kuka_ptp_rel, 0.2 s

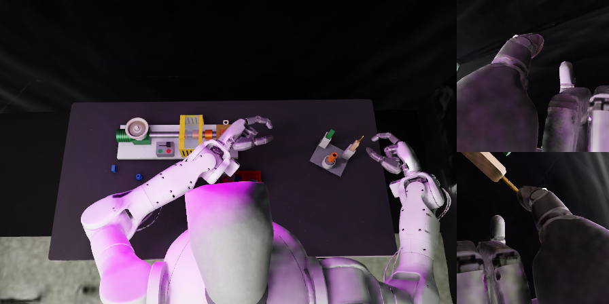R joints -6 -48 108 78 -85 15 23, 437 -464 171, 52 73 -45, -82 57 -2, 28, tips -50 -75 200, -46 -111 199, -28 -77 98, -6 -78 91, 12 -85 82. L joints 56 -30 18 95 -50 -19 -6, 456 -124 251, -7 -100 -5, 94 -4 -33, 32, tips -48 76 196, -47 116 196, -26 79 99, -6 81 93, 13 86 83. Camera 22 17 1262, 35 -1 -94, -3 -100 0

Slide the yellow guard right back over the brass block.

R: PTP_REL {A1 -0.57, A2 -0.28, A3 0.71, A4 0.19, A5 0.30, A6 0.38, A7 0.05}
R: GRIP(30.3)
L: GRIP(33.7)
